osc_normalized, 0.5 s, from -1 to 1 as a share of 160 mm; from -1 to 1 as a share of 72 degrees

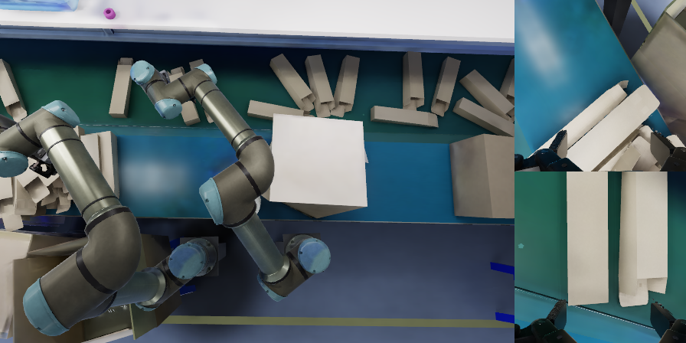R 630 262 128, 13 -23 -96, 30 -92 26, 87. L 345 619 271, -9 -15 -98, -86 51 0, 87. Camera 61 3 1194, 25 -3 -97, -4 -100 3

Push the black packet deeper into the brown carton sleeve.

[-0.035, -0.017, 0.031, 0.000, 0.000, 0.000, -1.00, 0.000, 0.000, 0.000, 0.000, 0.000, 0.000, -0.99]
